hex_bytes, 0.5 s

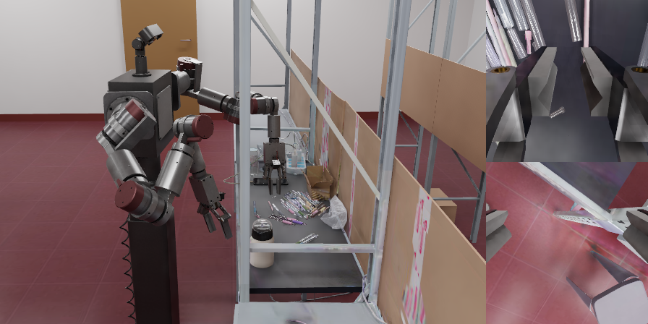R -66 719 1319, 30 95 -5, 55 -21 -81, 82. L 129 794 1833, 2 99 -16, -99 0 -14, 19. Camera 855, 0 34 94, 100 0 0

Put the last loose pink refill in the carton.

80080080080080080001780F88186E8097D87DDC21
